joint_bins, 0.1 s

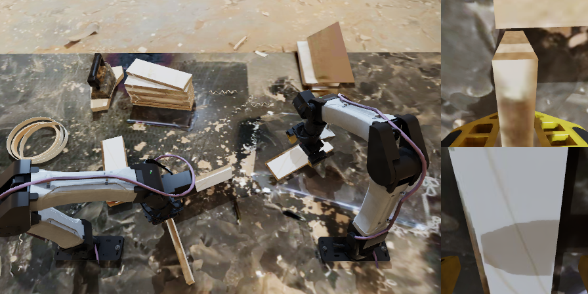R joints 19 109 76 -58 0 81, 321 -287 50, -1 0 -100, -88 -47 1, 94. L joints -71 89 59 -61 1 -95, 81 158 78, -1 0 -100, 41 -91 -1, 16. Camera -155 -11 859, 52 1 -85, 1 -100 -1

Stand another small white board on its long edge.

127 130 128 130 127 126 255 130 128 127 129 128 130 0
